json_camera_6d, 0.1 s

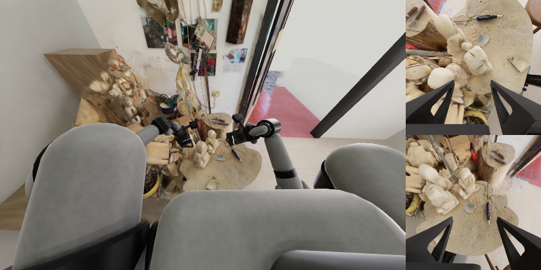R 175 17 627, -21 17 96, 94 -25 25, 89. L -77 39 678, 47 49 73, 34 67 -67, 73. Base. Camera 709, 0 -70 -72
{"right": {"position": [0.175, 0.017, 0.627], "rotation": [-0.284, -0.953, 0.103, 0.935, -0.252, 0.249], "gripper": 0.089}, "left": {"position": [-0.077, 0.039, 0.678], "rotation": [0.815, -0.560, -0.148, 0.335, 0.665, -0.667], "gripper": 0.073}, "base": [0.000, 0.000, 0.000]}

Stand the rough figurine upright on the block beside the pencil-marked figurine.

{"right": {"position": [0.175, 0.016, 0.627], "rotation": [-0.283, -0.954, 0.102, 0.935, -0.251, 0.249], "gripper": 0.089}, "left": {"position": [-0.094, 0.024, 0.696], "rotation": [0.846, -0.501, -0.185, 0.260, 0.689, -0.677], "gripper": 0.078}, "base": [0.000, 0.000, -0.001]}
